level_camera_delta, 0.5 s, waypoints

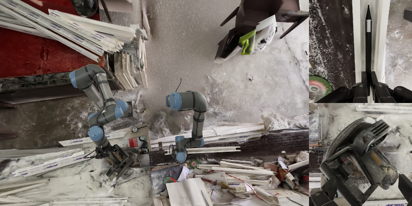R -317 1195 -152, 7 86 -50, -99 0 -14, 88. L 281 1561 -179, 26 97 1, -5 0 100, 8. Camera 1638, 0 98 18, 100 0 0

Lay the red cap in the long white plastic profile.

L498477499501501500512
